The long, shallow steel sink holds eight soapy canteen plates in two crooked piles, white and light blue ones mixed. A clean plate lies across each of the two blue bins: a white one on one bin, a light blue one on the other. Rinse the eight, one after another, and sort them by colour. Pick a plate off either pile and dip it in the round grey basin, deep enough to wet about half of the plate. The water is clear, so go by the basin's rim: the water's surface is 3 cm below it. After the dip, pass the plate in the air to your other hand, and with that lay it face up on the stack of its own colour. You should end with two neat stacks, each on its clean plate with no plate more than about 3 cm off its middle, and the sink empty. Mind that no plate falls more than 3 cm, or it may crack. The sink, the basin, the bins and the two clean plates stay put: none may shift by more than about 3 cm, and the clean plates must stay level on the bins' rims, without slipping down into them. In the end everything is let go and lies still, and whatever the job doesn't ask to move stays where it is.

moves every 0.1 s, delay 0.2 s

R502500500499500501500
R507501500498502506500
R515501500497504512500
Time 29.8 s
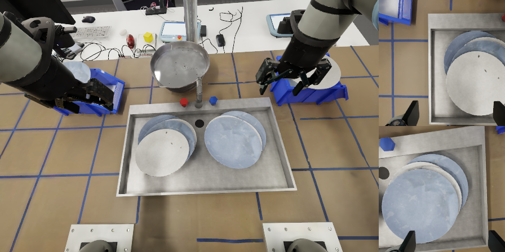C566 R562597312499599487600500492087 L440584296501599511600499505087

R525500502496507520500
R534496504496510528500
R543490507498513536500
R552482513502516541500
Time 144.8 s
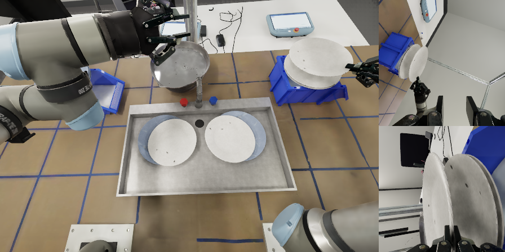C566 R650619360432536564526593476006 L501555334585520548498409541030

hold
hold
hold
hold
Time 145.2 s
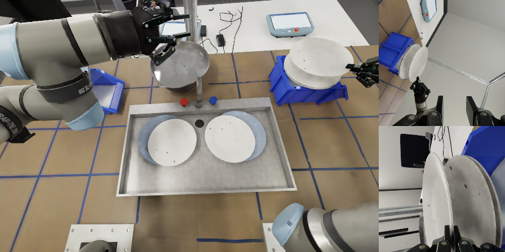C566 R650620360432535564526594476006 L501555334585520548498409541030

hold
R500506500
R499511500
R499517500
R499521500
R498522500
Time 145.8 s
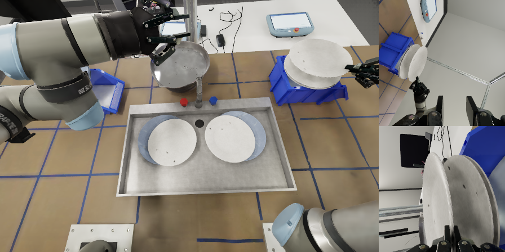C566 R650621360432535564526594476006 L501555334585520548498409541030

R499520501
R499516501
R499512501500500500514
R499508500500500500511
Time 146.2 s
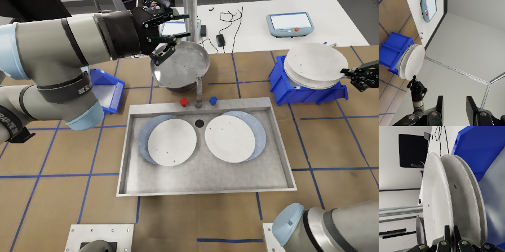C566 R650626360432535564526594476006 L501555334585520548498409541030

R499505500500500500511
R499503500500499500511
R499502500496499496500
R499502500492499491500
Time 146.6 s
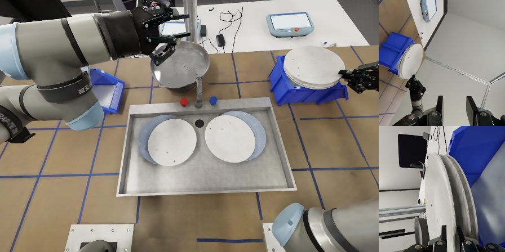C566 R650628360432535564526594476018 L501555334585520548498409541030

R504500496491500489500
R508497493491500489500
R512495490492500490500
R514495488494500491500
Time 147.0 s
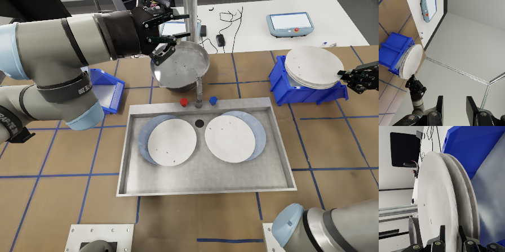C566 R650629359434543562532590471017 L501555334585520548498409541030

R515494488494500492500
R514495488495500493500
R512490490497500495514
R511485491498500497514
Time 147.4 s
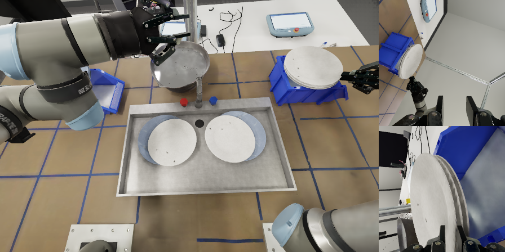C566 R653629356437551559538586466017 L501555334585520548498409541030

R509480492499500498514
R509477493500500499514
R508475493
R508477494
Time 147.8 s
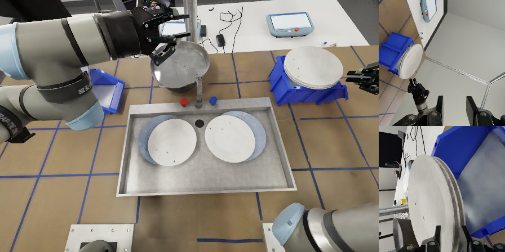C566 R656626354438553558539585464031 L501555334585520548498409541030

R506482495
R504487497
R502491498
R501494499
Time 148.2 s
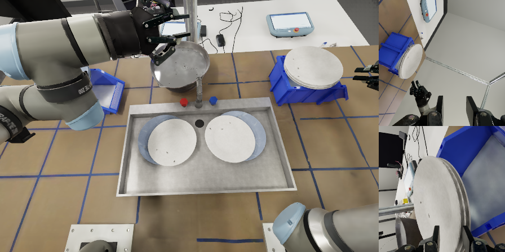C566 R657621353438553558539585464031 L501555334585520548498409541030

R501496500
R501497500
R501497500
R500498500
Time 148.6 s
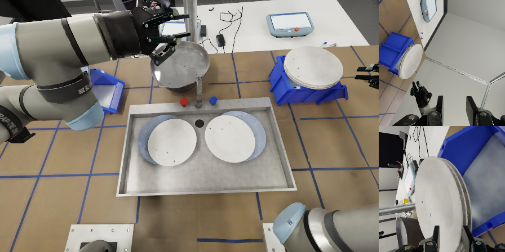C566 R657621353439553558539585464031 L501555334585520548498409541030

hold
hold
hold
hold
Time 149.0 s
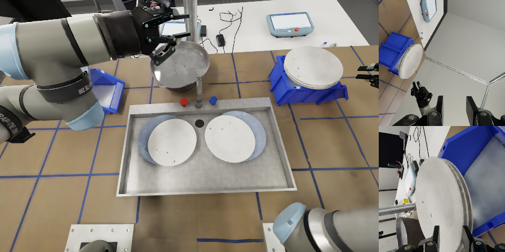C566 R658620353439553558540585464031 L501555334585520548498409541030

hold
L503507500500499501500
L511525500500498503500
L523554497499497506500
L536588492499496509500
L547620481499494513500
L540602482499495511500
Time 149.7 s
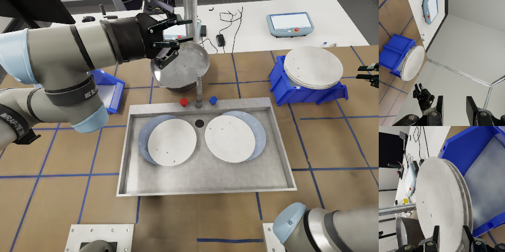C566 R658620353439553558540585465031 L504563334584523549500409541030

L544619469499494514500
L544631452500493517500
L535607458500495514500
L533619441501494517500
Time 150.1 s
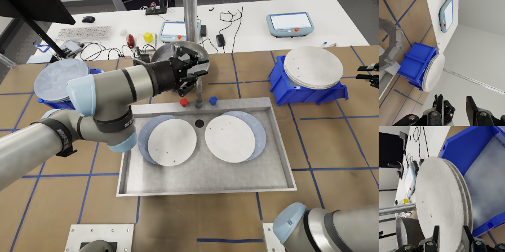C566 R658620353439553558540585464031 L515590329578532553508410542030

L522587453501496513500
L519598436502495516500
L512604421503494518500
L507584433503495515500
